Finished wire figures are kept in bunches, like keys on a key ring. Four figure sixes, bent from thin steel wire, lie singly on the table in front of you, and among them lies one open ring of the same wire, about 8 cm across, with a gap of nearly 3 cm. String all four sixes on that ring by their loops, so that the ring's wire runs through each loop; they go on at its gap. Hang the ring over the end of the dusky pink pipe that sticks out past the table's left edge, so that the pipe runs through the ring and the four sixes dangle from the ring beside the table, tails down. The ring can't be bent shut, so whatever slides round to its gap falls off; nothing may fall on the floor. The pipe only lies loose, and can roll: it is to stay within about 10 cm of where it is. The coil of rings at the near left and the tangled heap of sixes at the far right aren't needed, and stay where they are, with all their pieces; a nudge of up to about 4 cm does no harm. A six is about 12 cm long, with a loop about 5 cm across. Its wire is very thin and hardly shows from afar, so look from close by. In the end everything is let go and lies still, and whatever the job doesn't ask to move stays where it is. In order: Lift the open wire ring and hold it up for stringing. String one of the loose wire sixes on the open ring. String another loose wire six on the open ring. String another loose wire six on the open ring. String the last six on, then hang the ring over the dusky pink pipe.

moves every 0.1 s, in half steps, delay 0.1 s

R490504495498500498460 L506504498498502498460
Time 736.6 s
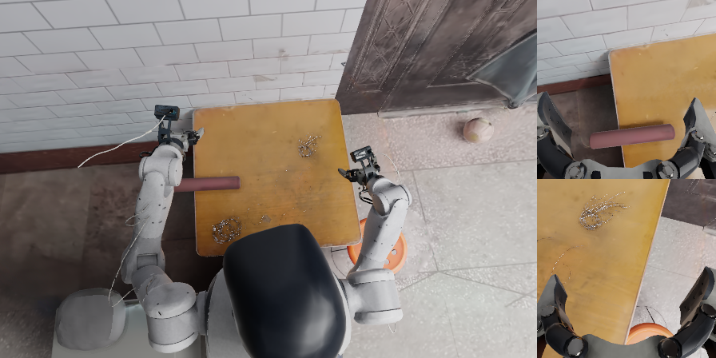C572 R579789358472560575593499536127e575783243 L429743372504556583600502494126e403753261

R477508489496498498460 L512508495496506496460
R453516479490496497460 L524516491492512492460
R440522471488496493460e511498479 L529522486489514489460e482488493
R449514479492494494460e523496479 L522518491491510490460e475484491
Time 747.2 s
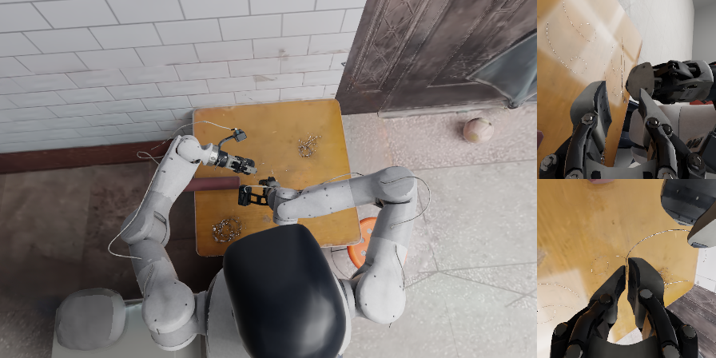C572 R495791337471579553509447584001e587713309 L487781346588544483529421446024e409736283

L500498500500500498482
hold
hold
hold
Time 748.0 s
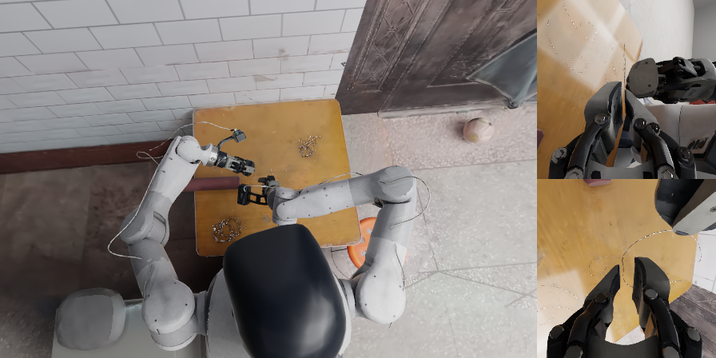C572 R494790337471579554510446584014e586713309 L487781345589543483529421446001e409736283

R507480488 Le492484504
R507474486 Le492482506
R511488489498498498500 L492506496504498506500
R514506491496494496500 L492502496508494504500
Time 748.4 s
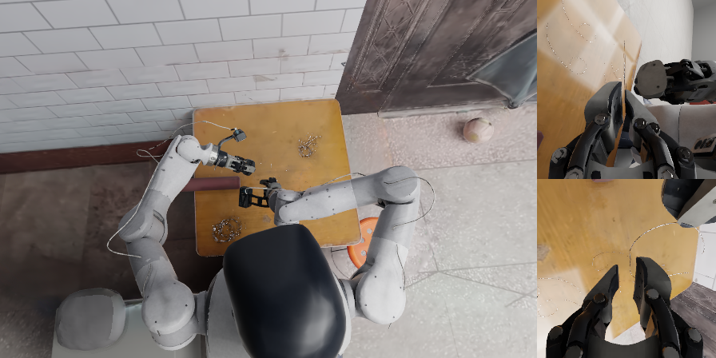C572 R496787334471580553508447585015e589712308 L487781346588544485530422445001e406734282

R529528488491488490500e527512488 L485498491516490505500
R545544482487482485500 L479498487525486509500
R551552477483482485500 L479494481527488511500
R551552477483482485500 L483494479525490509500
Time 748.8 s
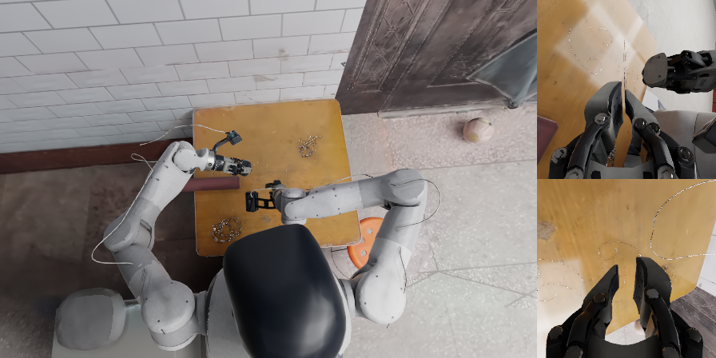C572 R502794331473586544496453588016e593712306 L483781345586550499539432438001e398732276

R543544484487486487500 L489496483520490505500
R545542486487484485500 L487498481518490505499
R547546483485482485500 L485498481520488507499
R545542488489486487500e518512491 L487498481518490507499
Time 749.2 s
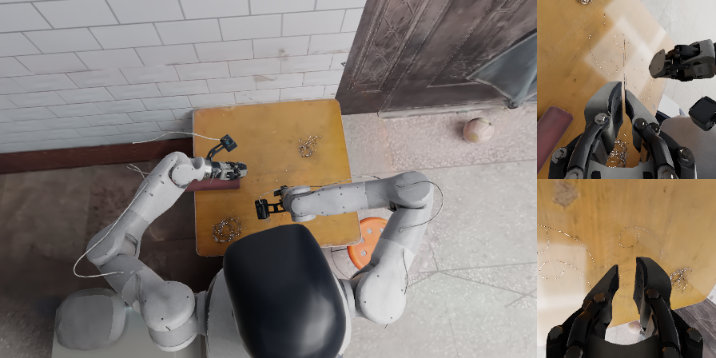C572 R511803327477592531479465591016e597713304 L479780344582555515549446431001e389730267

R545544486489484487500e516516491 L487498479520490507499
R547550479485482485500 L485498481522490507499
R545544484487484485500 L487500479518492505499
R543544486487484485500 L489500479518490505499
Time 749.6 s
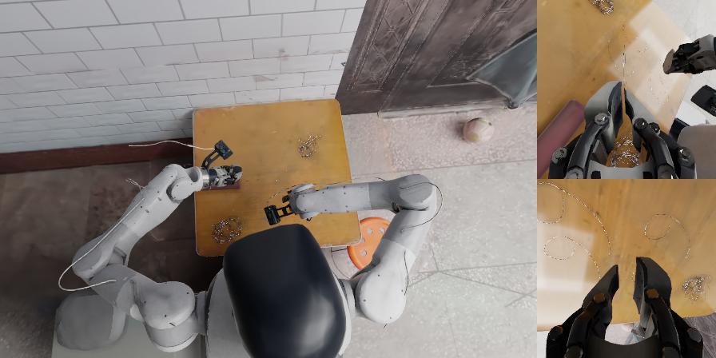C572 R521813322485597518463478590016e599715303 L475779342576556533559463428001e383727258

R543548484485484485500 L487500481518488507499
R541546486487484485500 L489500479516490507499
R531540488489486489500 L491500478516492505499
R522534493491488490500e494520502 L491504478514492505499
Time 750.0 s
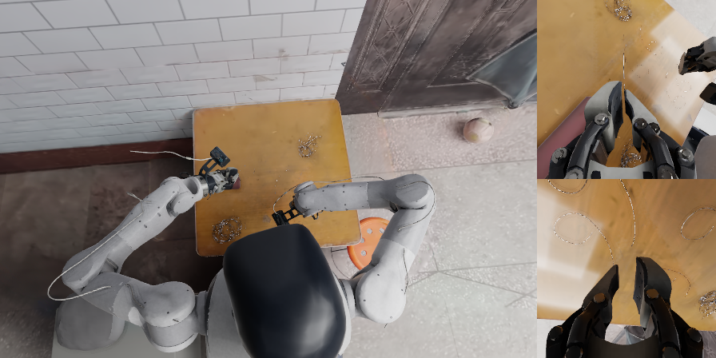C572 R528821320492599508452489587016e599716303 L472778341569555547566477429001e379725252

R518530495494492492500e494522502 L493506478512494503499
R512524495496494494500 L497506480508496502499
R508516498496494496500 L497508482504496502499
R506514498496494496500 L495506484506496502499
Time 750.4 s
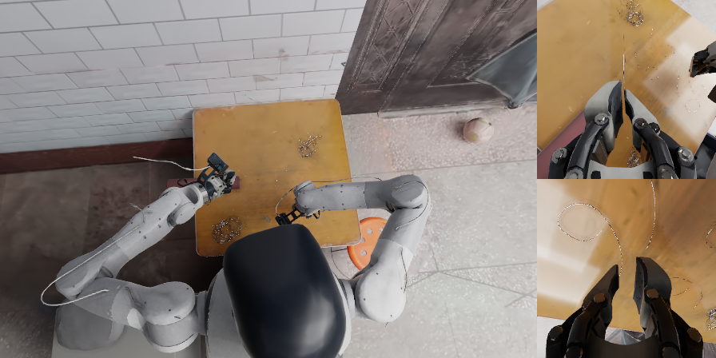C572 R532826318497600503447496584016e597719304 L469777340565552556571487430001e377723248

R504514500498496496500 L493506484510494503499
R502514498498496496500 L491508482510494503499
R502514498 L495508480508496502499
R502508500 L495508482508494502499
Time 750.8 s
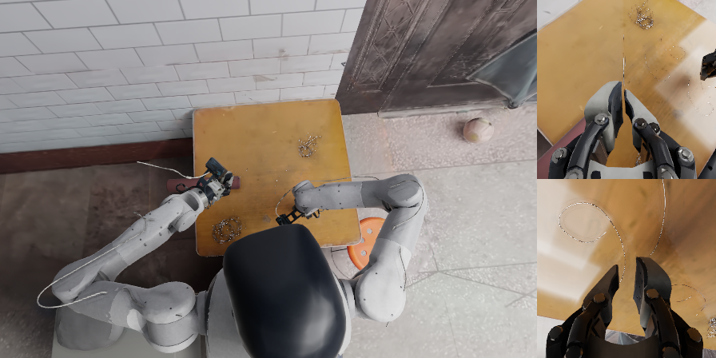C572 R532829318499600501444499583016e595720305 L467776339560549564574496433001e376722245

R502504500 L497508482506496502499
L501510482
L501510488
L503510490
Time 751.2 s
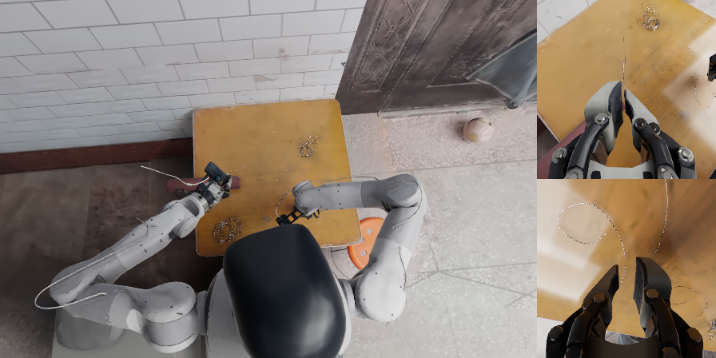C572 R533829318500600501444499583016e595720305 L466776338557546568576501435001e376722243

L503508490
L503508490
L503508490
L502506494
L502502498
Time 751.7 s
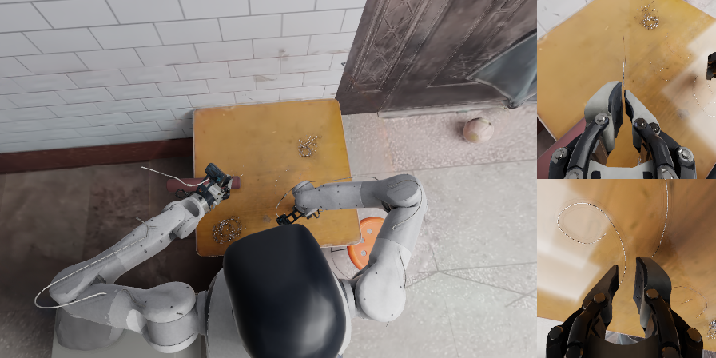C572 R533829318500600501444499583016e595720305 L466777337558547567576500435001e376721243

hold
hold
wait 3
R502506502
R504516504
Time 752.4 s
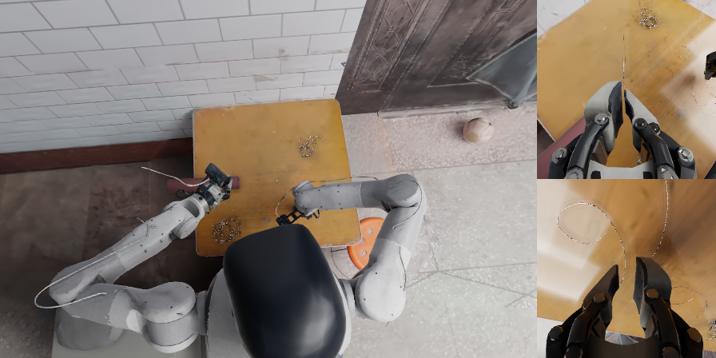C572 R533830318499600501444499583016e595721305 L466777337558547567576500434001e376721243

R506518502
R502514498
R500510498
R500508500
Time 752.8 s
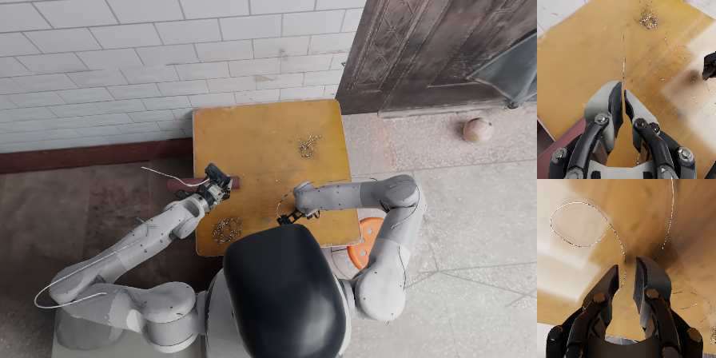C572 R533833318500600501444499583016e595722305 L466777337558547567576500435001e376721243

R500506500
R498506500
R500504500500500500484
R500500498500500500483
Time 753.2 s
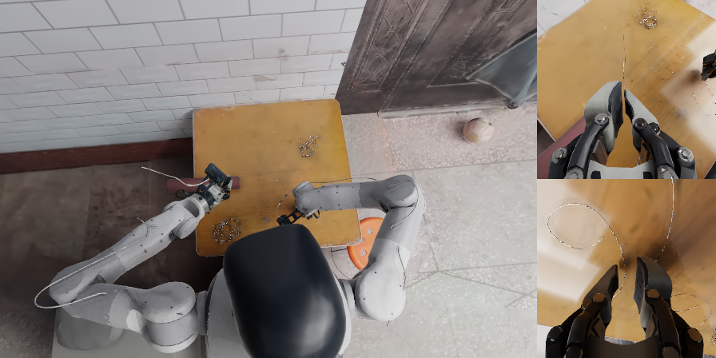C572 R533833318500600501444499583013e594722305 L466777337558547567576500435001e376721243

R502498498500500498491
hold
hold
hold
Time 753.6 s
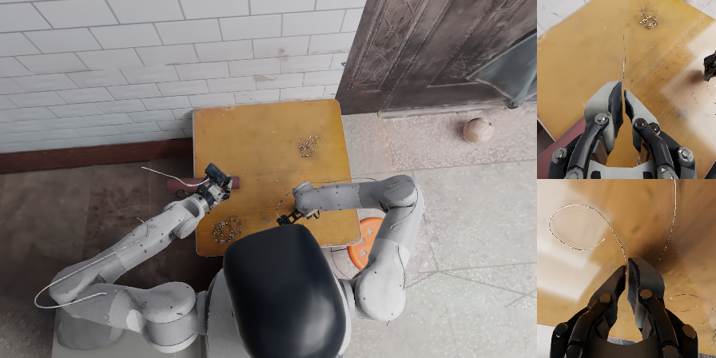C572 R533833318500600501444499583001e594722305 L466777337558547567576500435001e376721243

R498496500
R498488500
R491466511498504504499
R481448521496510508499
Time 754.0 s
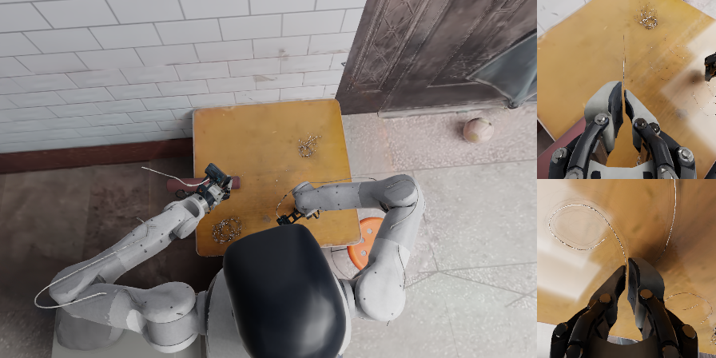C572 R533832318500600500444500583001e594721305 L466777337558547567576500435001e376721243

R464434544495518512499
R453428555493522516499
R444426569493526518499e496486502
R442426571491528521499e490492505
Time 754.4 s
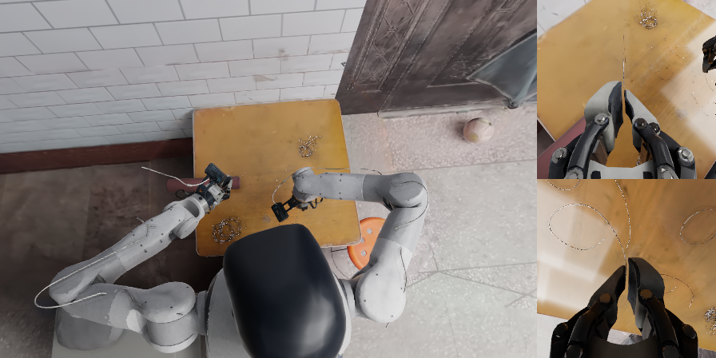C572 R526819325491599494455501589001e595717305 L466777337558547567576500435001e376721243

R438426573489530521499
R440428573489530521499
R440426575491530521499
R442426573491530521499
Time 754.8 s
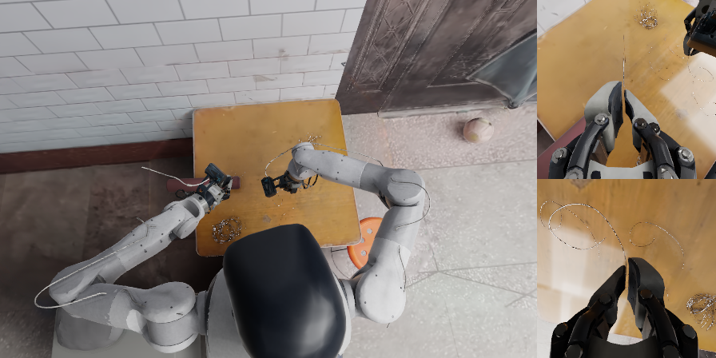C572 R514805338475596489475505597001e591714307 L466777337558547567576500435001e376721243

R442426573491530519499
R442428573491530519499
R442428569491530521499e466504510
R441428565489530521499e466508510
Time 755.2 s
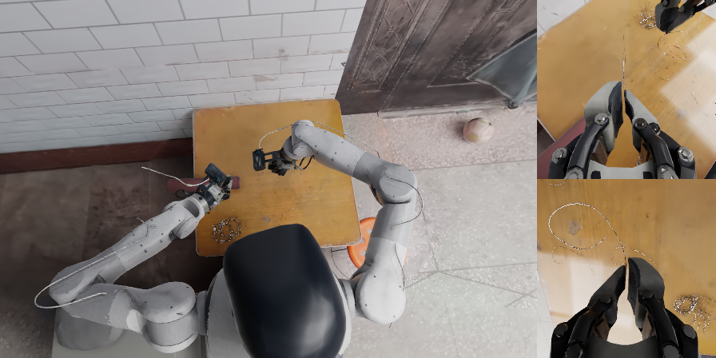C572 R502791351459591488494510599001e585712309 L466777337558547567576500435001e376721243

R444436543489528519499
R451444527491526517499
R470458508495516512499
R480470499496510508499
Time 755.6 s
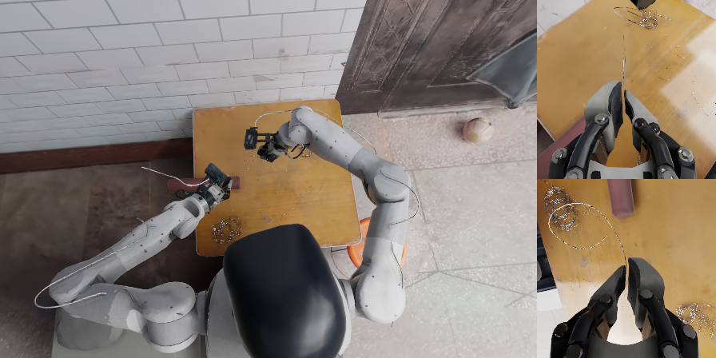C572 R491779358447584491511518598001e581712311 L466777337558547567576500435001e376721243

R490486497498506504499
R494496498
R496502500
R496504500
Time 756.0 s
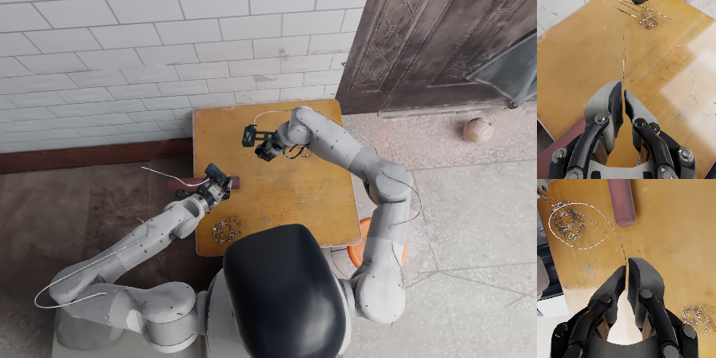C572 R489776358444583492514519597001e581712310 L466777337558547567576500435001e376721243

R500500500
R500500500
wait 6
R494508494500498500499
R487516489502496500499
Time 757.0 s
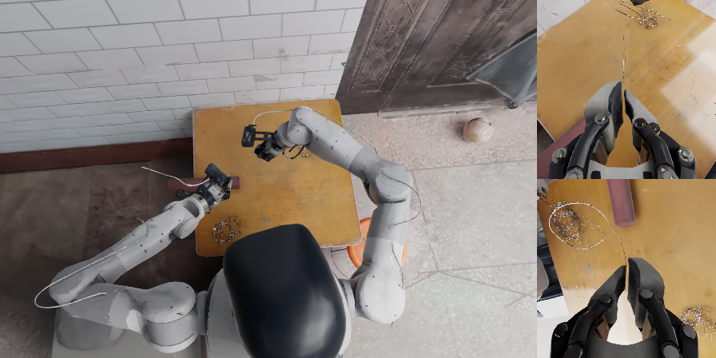C572 R489776358444583492514519597001e581712311 L466777337558547567576500435001e376721243

R485532485
R487544485
R493556488
R493558490
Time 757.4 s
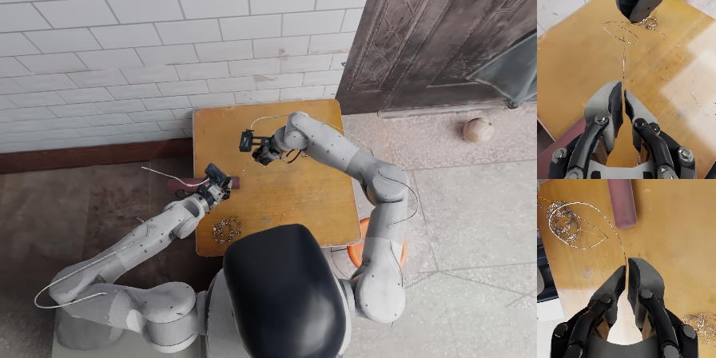C572 R486783356444582492512518598001e580715311 L466777337558547567576500435001e376721243

R500564496
R504568498
R508564494e498542496
R507554488e502540494
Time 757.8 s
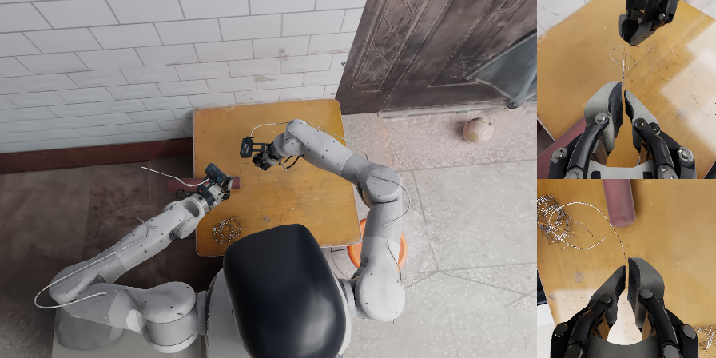C572 R486795355444583492512518598001e578720311 L466777337558547567576500435001e376721243

R503530488
R502514494
R506498500500500500515
R514492503500498500515
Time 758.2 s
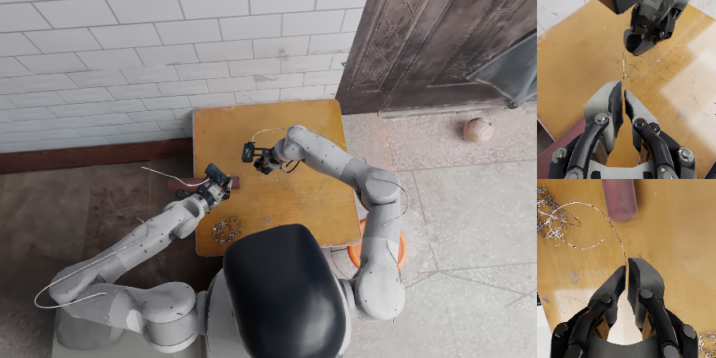C572 R487800354444583492512518598002e579724310 L466777337558547567576500435001e376721243

R521488509500498500512
R523484511
R521492509502498500500
R514502505504492498500
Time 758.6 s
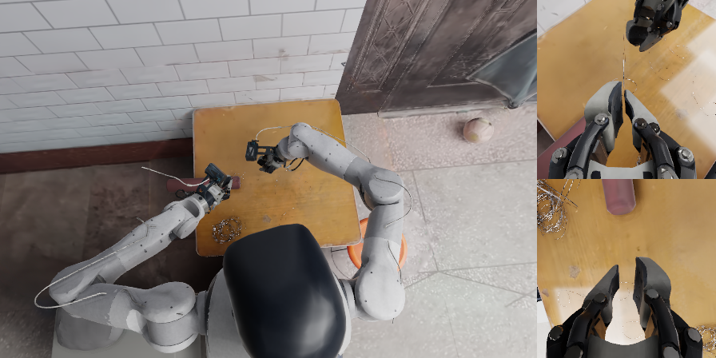C572 R491799355445583491511518598015e581723310 L466777337558547567576500435001e376721243

R518512501506482496500
R528518502508476492500
R538524504511472489500
R540526506513466489500
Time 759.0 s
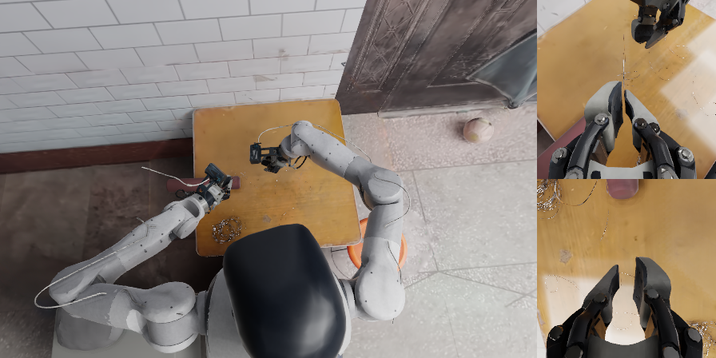C572 R497802355451586487496512599015e580723310 L466777337558547567576500435001e376721243

R544528504513464489500
R544530504513466487500
R544532502511466487500
R542530500511464487500
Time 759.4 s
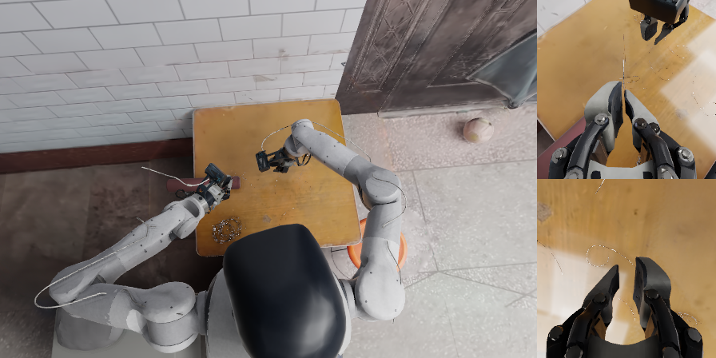C572 R504807356460590485474504596015e579722310 L466777337558547567576500435001e376721243

R556528507515464483500
R563530511515464481500
R554530505513464485500e480480503
R550528505513464485500
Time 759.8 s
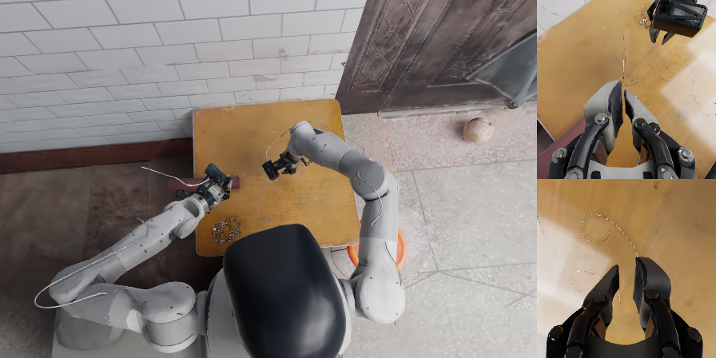C572 R513813356472595485449499586015e573713312 L466777337558547567576500435001e376721243

R548528503513466487500
R542528502511464487500
R542530500511464487500e480480501
R542528502513466489500e478474501
